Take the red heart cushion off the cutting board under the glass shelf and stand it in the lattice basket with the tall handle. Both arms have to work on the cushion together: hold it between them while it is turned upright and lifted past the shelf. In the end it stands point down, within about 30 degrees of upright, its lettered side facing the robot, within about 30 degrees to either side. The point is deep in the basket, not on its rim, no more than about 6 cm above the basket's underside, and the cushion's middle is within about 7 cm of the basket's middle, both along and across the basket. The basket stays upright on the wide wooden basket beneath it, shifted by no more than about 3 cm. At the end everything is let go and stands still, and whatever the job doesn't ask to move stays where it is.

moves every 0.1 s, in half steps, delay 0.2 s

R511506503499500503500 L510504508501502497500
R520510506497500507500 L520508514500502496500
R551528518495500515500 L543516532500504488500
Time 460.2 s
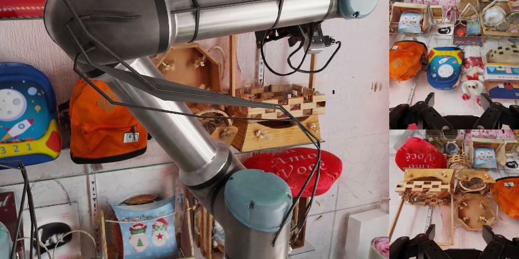C519 R546537525471553580406499467088 L370532464474551582405504468088

R578540528491500524500 L565526549499508482500
R609562541489500535500 L599542573499510472500
R634580552487500543500 L626556592499514463500
R650598558484500550500 L650570608499518456500
R659610565484500554500 L666582615499520452500
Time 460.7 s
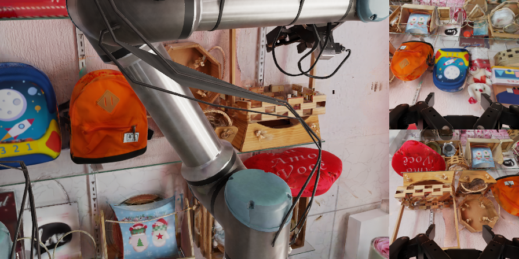C519 R556543529465553578406487467088 L379536471482553583405512471088

R661622568480500556500 L674592617499520449500
R660630571481500558500 L677600617498520447500
R654638572481500558500 L678608612498522447500
R649646571480500559500 L676614608499522444500
R640656572481498561500 L676622601499522444500
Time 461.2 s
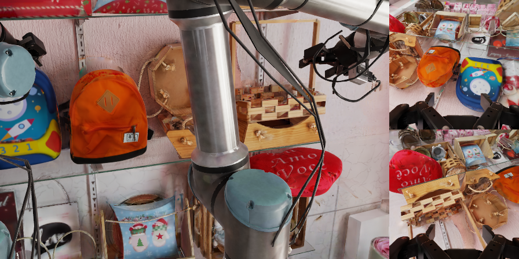C519 R580560539451548573415458470088 L404548489505555583409536481088

R633662572481498561500 L675630595499522444500
R620672570481498561500 L675638583498522443500
R613678570481500561500 L674644574498524443500
R601686570480500559500 L671652565500524442500
R594690569480500559500 L668658557500524442500
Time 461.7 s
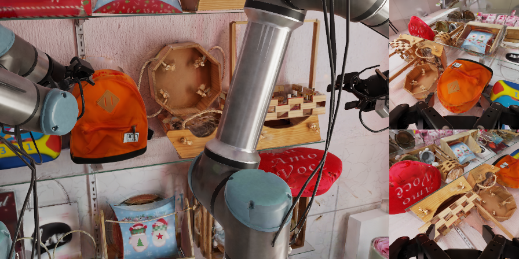C519 R600584549437537568433431475088 L431567504530551581422561490088

R585694570480500556500 L662664551500524442500
R577696573480500556500 L658672544498522443500
R567698572481500554500 L652678541499522444500
R561700573483500553500 L647684537499522444500
R551702572484500550500 L639690532498522447500
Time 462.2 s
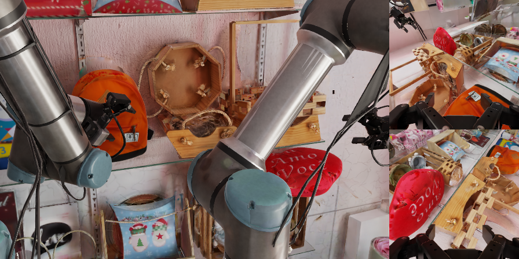C519 R613609559428525565454413482088 L453588512551540576441580498088

R545702571485500549500 L634696528498522447500
R535690565485500544500 L627702524499522449500
R526678559487500541500 L622704519499520449500
R517652551489500535500 L613702513499520452500
R512632542492500529500 L606698508500518453500
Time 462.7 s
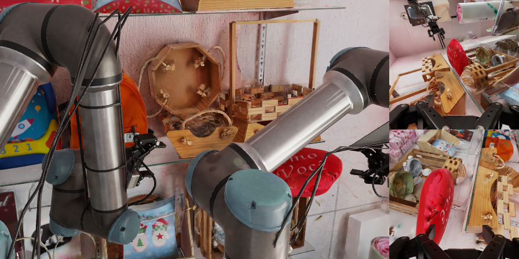C519 R621641570423510563480402491088 L476619519569521569468595503088

R505598532494500520500 L591680503499516461500
R503572524495500515500 L577662500500514465500
R501546513496500509500 L562636498500512469500
R501528509 L552616497499510475500
R500514504 L537588496500508481500
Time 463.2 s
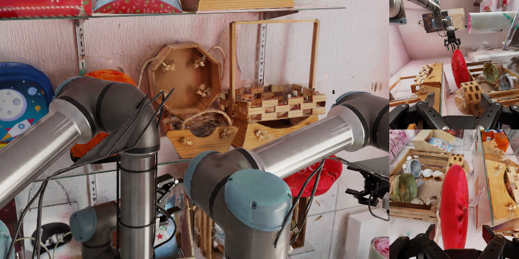C519 R623657575422503563492400495088 L491646520578506563489599505088

R499508503 L528564497499506487500
R499504503 L517542497500504493500
L511524498
L506514499
L503508498
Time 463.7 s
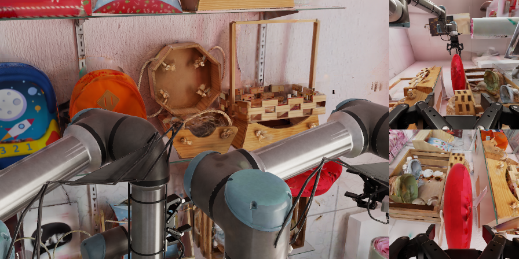C519 R623659576422502563494400495088 L495657520580499560497600505088

L502504499
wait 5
R491496508
R480492517499500498500
R458490535496500498500
R439486554
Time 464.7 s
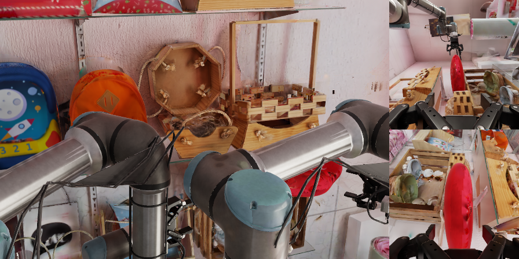C519 R622659576422502563494400496088 L496658520580499560498600505088

R426490564
R419494570498500497500
R430498559
R445500548
R463498532499500498460
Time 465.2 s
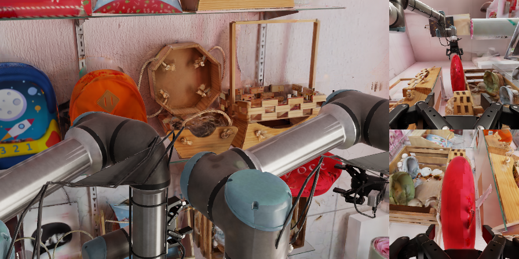C519 R613659584422504563493400497088 L496658520580499560498600505088

R476498519499500498460
R487498510500500500460
R494498506
R498496504500500500460
R499496503500500500460
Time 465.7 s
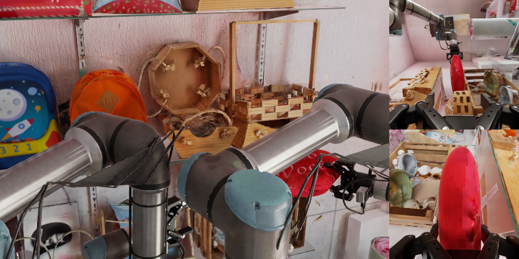C519 R608659588423505563492400498069 L496658520580499560498600505088

R499498503500500500460
R500498500500500500460
R500498500500500500460
hold
hold
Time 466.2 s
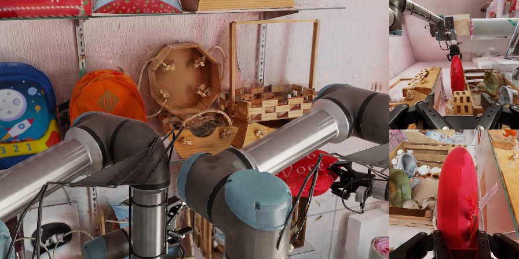C519 R607658589422504563492400498051 L496658520580499560498600505088

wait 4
R504500491
R507496481
R516492457501498502490
R523486434499496503490
R529484405500494504490
R532482382501492506490
R526482358501490506490
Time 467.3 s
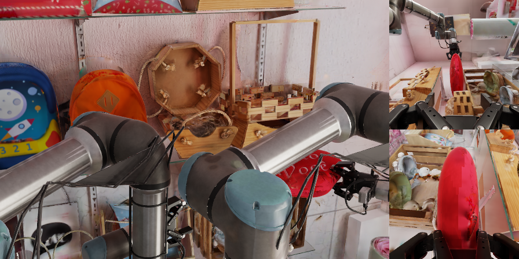C519 R609657584422504563493400498050 L496657520580499560498600505088

R517484340501488506490
R494490325501488506490
R474494319502488508490
R443500322502488508490
R418504327502490508490
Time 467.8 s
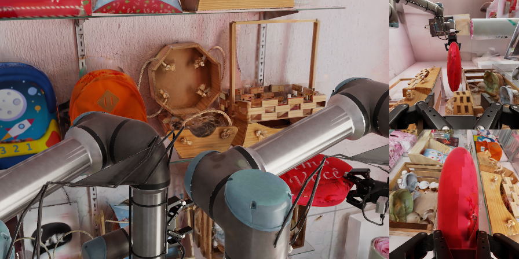C519 R612655563419501558496400497050 L496657520580499560498600505088

R391510344501492506490
R370512359501494506490
R355514380502496503490
R347516399502498503490
R353514421
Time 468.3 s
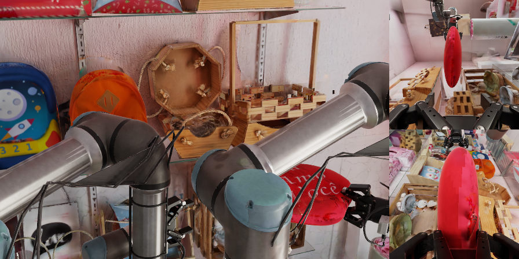C519 R599656539416498554500400496050 L496657520580499560498600505088

R363514436502500503490
R382512452
R399510465
R424508476
R444506485
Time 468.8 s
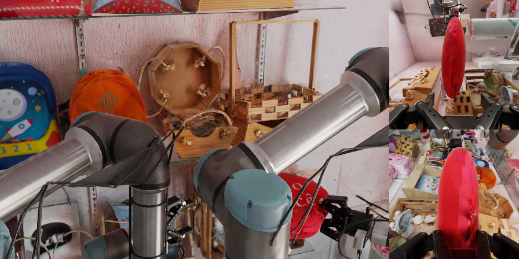C519 R578658527416496554502400495050 L496657520580499560498600505088

R464504491
R479502496
R489502497
R495502499
hold
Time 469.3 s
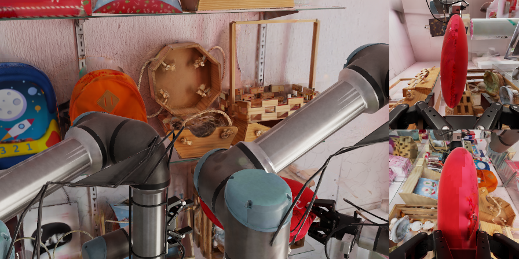C519 R570659524416495554503400495050 L496657520580499560498600505088

hold
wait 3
L507496503500504500500
L512492504501508502500
L532482514500518504500
L550472524501528509500
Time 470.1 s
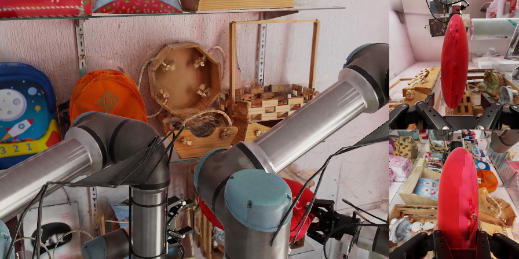C519 R570659524416495554502400495050 L496657520581499559498600505088

L567476534501528509500
L581482540501528509500
L582488542501522506500
L581494540500516504500
L565498533502510503500
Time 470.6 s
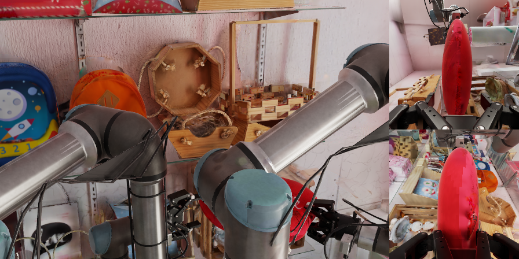C519 R570659524416495554502400495050 L505655524588502548494600506088

L552498524501506502500
L535500516501504502460
L522500510500502500460
L512502504500500500460
L508502502
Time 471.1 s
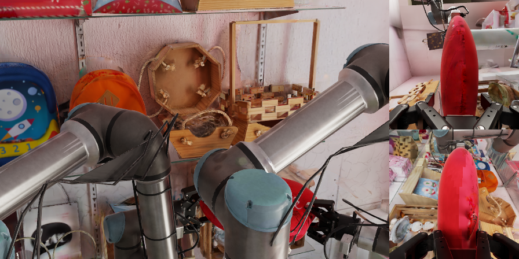C519 R570659524416495554502400495050 L513654528589503545493600506088

L504504500500500500460
L502504499500500500460
L503502498500500500460
L503502498500500500460
L503502498498500501460
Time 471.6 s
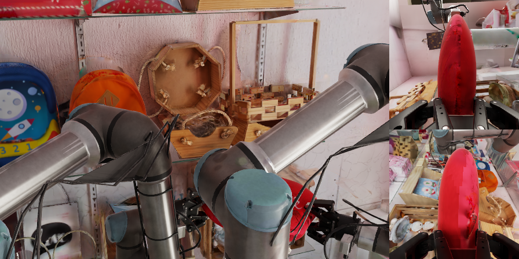C519 R570659524416495554502400495049 L514654529589503545493600507046

L503502498498502501460
R499498498500500500522 L502502496498502501460
R499498498500500500522 L502502496
R506500491500500500522
R514500484499500498522
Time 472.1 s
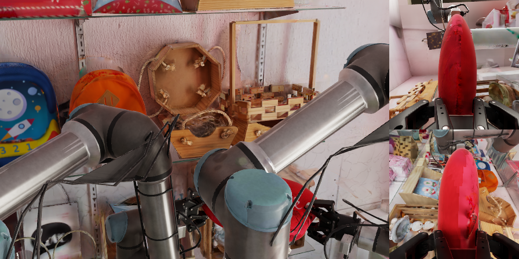C519 R570659524416495554502400495049 L514654529589503545493600506046

R539502467498500492521
R561504451495500484500
R585506455489498462500
R602508464485494444500
R603510484478492422460
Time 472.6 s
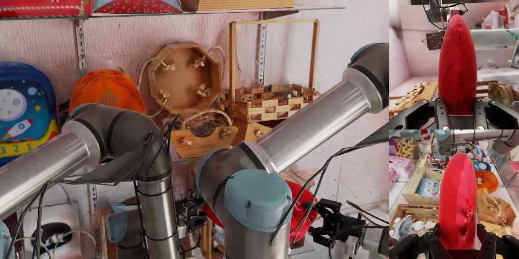C519 R575659520416499554498400496070 L514655529590504544493600506045

R600510502473492406460
R591508519470492397460
R584506531469492392490
R575502555469492388460
R569500575469492388460
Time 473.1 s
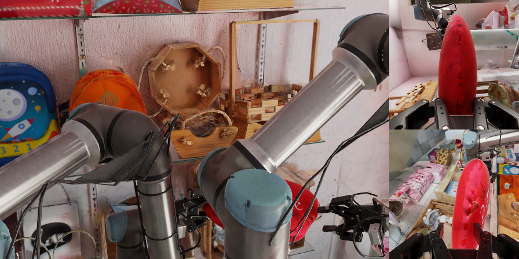C519 R587661518420536548461408506052 L514654529590504544493600506045

R552498585471492387470
R540496588471492387470
R525498579472492393476
R515502571474494399490
R500504561478494410500
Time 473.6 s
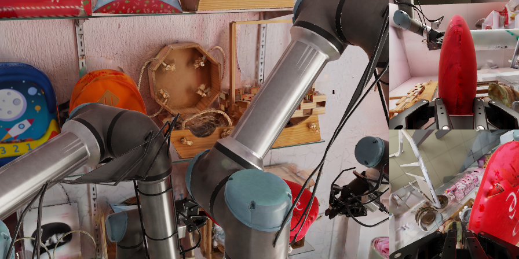C519 R596663528453581534417446515006 L514654529590504544493600506045

R488506557482494420500
R466504544487496440500
R450502533491496454500
R447502521494498471500
R453502512497500483500
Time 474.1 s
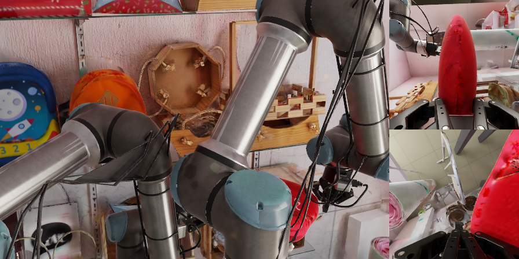C519 R594665537495597522401492515000 L514654529590504544493600506045

R466502506498500489500
R482500504
R490500503
R494500501
R497498502
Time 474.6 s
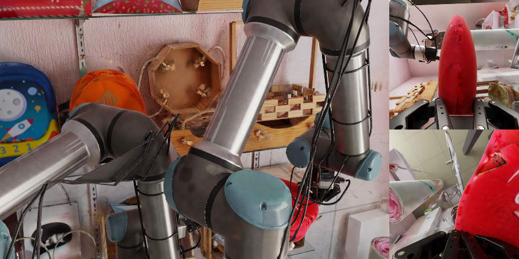C519 R589665539503598520401500515000 L514654529590504544493600506045

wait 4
R497496499505500501500 L501496497505500501490
R498494497509500504500 L500492493510500501490
R497484490522500505500 L500482484523500503490
R496476486533500508500 L502474476534500505490
R499460482548500510500 L504458465548502510490
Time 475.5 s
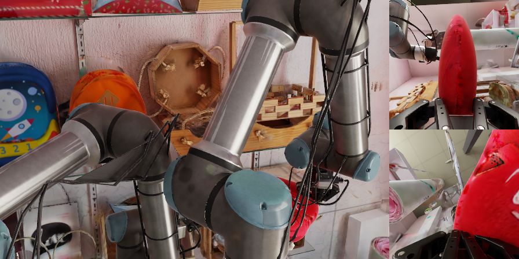C519 R589665539503598522401500515000 L514654528590503544493599508045

R499446479561500512500 L506444456561502512490
R499430482572502515500 L507424458570502516490
R499416487578502516500 L508410460576502517490
R501398497580504519500 L511388472580504519490
R502384508582504523500 L513370483580504524490
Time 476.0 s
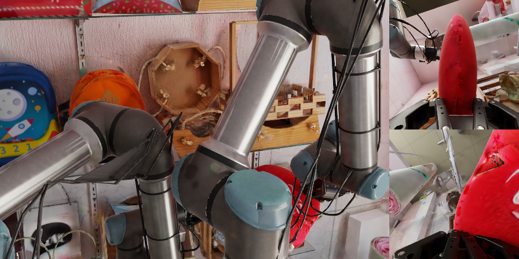C519 R588658536497587549402489514000 L514646523590495544487592537045

R510368520578504525500 L521352496578506525490
R516356530576504524500 L528338504574506525490
R523346538571504525500 L536328513569506526490
R530340542568504524500 L543324516567504525490
R533338550563502523500 L547322520563502523490
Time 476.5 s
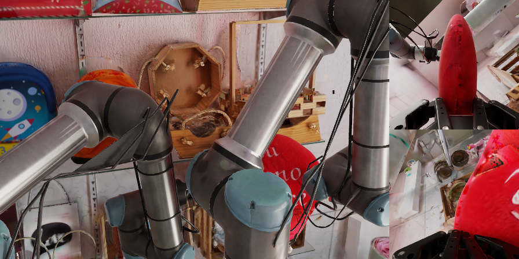C519 R590640538490560580404473508000 L517625522592489538479568570045

R536336555560500522500 L551324525560502522490
R540336565556500520500 L555326532555500521490
R540334574554498519500 L557328540552500520490
R543336582550496516500 L559332546548498518490
R541340587547494516500 L560334552545498517490
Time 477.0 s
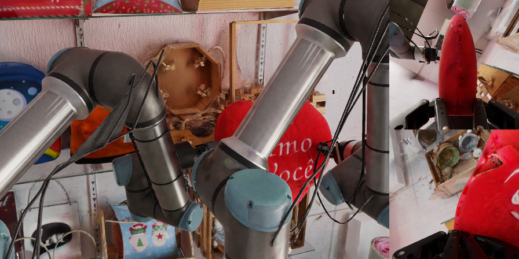C519 R595618546487533593408461500000 L523601525593489534474543587045

R541342590544494515500 L561338554544496515490
R541344590544494515500 L561340554543496516490
R540344588543494516500 L561340554543496516490
R540344588543492516500 L562340551543496516490
R540340588543492516500 L562340551542496514490
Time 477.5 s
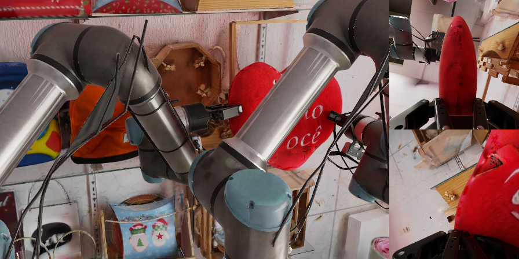C519 R603592560484506598412454488000 L533575534594489533469516594045

R541336590543490516500 L562342549540494516490
R541338590542490514500 L564344548538494517490
R540340588540490516500 L565348545537492515490
R535352581536490513500 L560360541534492514490
R534362575533490512500 L558372537532492514490
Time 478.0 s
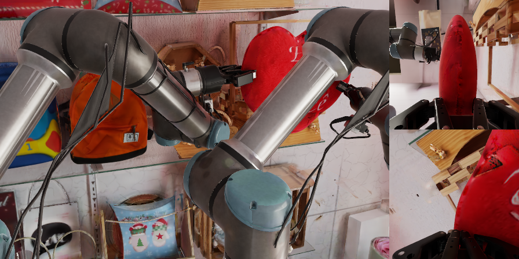C519 R610568574481484597416451475000 L542551542594490533466493594045

R527384563527492509500 L549390531526494512490
R523400554521492508500 L542408526522494510490
R515426540516494507500 L532432518516496507490
R510448529512496504500 L524452513510498505490
R506468517508498502500 L516470507507498503490
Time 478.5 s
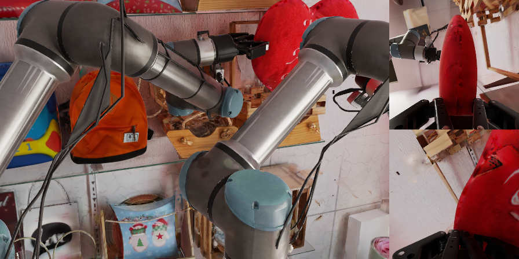C519 R615551583479469593420451465000 L549535547593490535464478591045

R502480511 L509484504
R499490505 L507492500
R498494504 L504496500
R498496501 L504498500
hold
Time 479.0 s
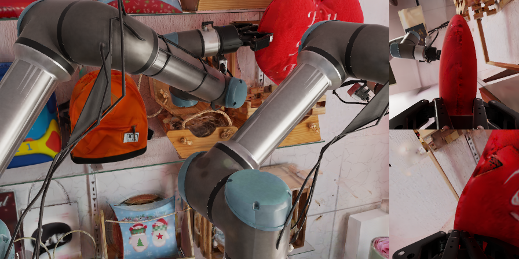C519 R616546586478465591422451462000 L551531548593490536463474589045

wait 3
R496502509502498499500 L503506505501500502490
R494504518503496501500 L502508511505500504490
R486514539507494503500 L499520526512498509490
R481524558510490505500 L499532540519498512490
R477536577514488508500 L494546555524496516490
R471546590514486508500 L491554566525496518490
R467558595511486507500 L488564573525496518490
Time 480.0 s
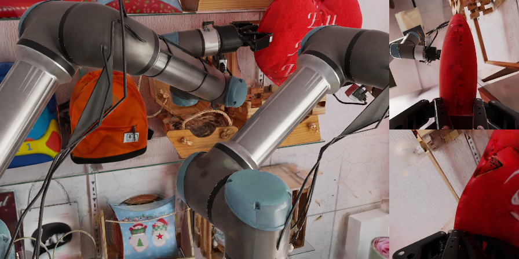C519 R615548591476462589424451459000 L551532552593491536463468587045

R465566596509486506500 L484570578522496517490
R465574589498488504500 L482572574510496513490
R467582581488488500500 L479572574498496508490
R468580564477490493500 L478566565485496502490
R472578550469490488500 L477562558475496497490
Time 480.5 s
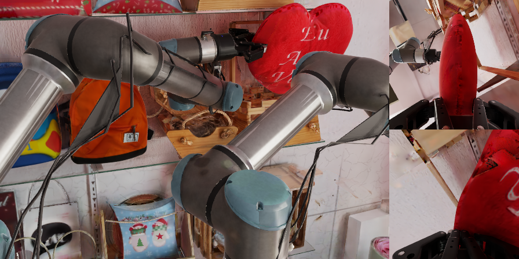C519 R610558604472458586428449452000 L549541562593494537464456582045

R475568539463490485500 L477552551469496491490
R478560530462490483500 L479544546465496489490
R480548524462490483500 L479536539466496486490
R481536519464492482500 L481528535466496486490
R483528515466492483500 L481524530468496486490
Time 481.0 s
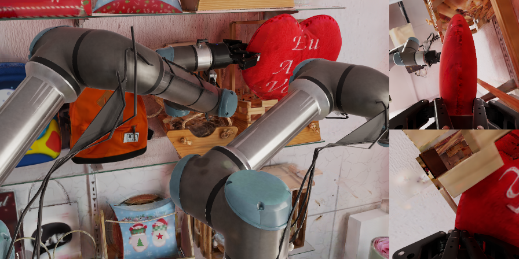C519 R607568611466473590428446457000 L546548570592496540462467586045

R483522510469492484500 L482520528468496486490
R482518509470492485500 L481518526470496485490
R484516508472494484500 L481518523471496487490
R485514507473494486500 L483516522473496486490
R486512504476496487500 L484516519474496488490
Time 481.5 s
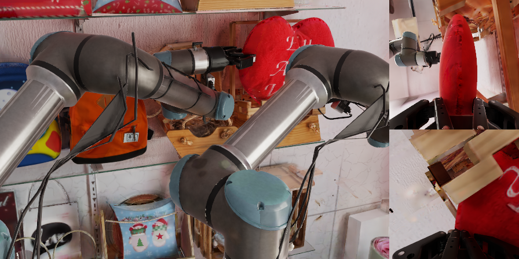C519 R605574614461494592424445465000 L543551574591496542458486590045

R489510502479496489500 L487514517478498490490
R491506501483496492500 L489512513483498492490
R493502500489498493500 L494510509488500496490
R496500500492498495500 L497508507493500497490
R497498499 L498508504
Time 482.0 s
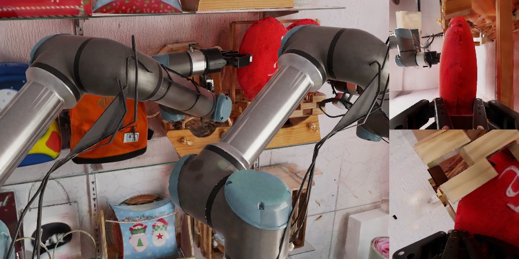C519 R603576614459507591422446470000 L541552577590496544456498590045

R497496499 L499506503
R497496499 L499506503
R498494501 L498506501
R498496501 L500506500
R498496501 L500506500
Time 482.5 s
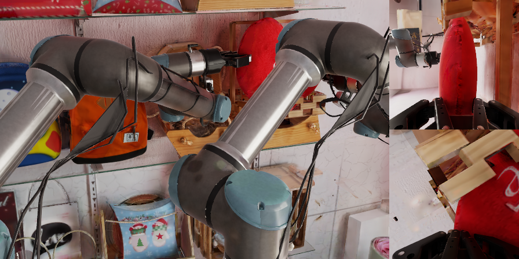C519 R603576614459510591421446470000 L541552577590496544456500590045

L500506500
L501506502
R509498499 L501506502
R519498500503500501500 L501506502
R536496494505502501500 L501506502498500501526
R551498488507502503500 L500504500498500501526
R562500474509506504500 L499504498498500501526
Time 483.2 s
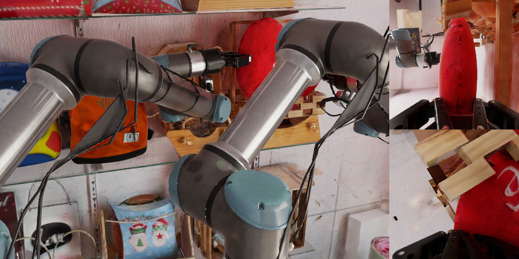C519 R603575615459509591421446470000 L541552577590496544456500590045

R569502463512508504500 L498502497498500501526
R568502447515510505500 L488498491499498503523
R569502432516510507500 L476492487499494505508
R567502417519510507500 L452482475498490508500
R564502405519508507500 L429478468497486511500
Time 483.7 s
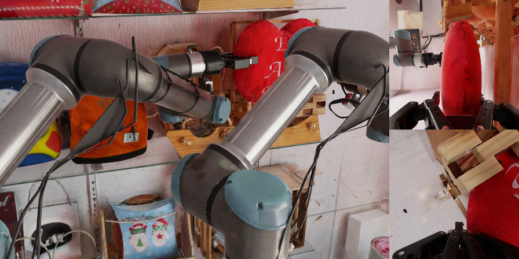C519 R613575610462503592421446470000 L540553577590497544456501590070

R560504398519506507500 L406474454496482509518
R555504394518504506500 L390474445496480509517
R549506400515504505500 L394476415498476504517
R542506407513502506500 L402478389500474500517
R532508426509502504500 L433482367502478496505
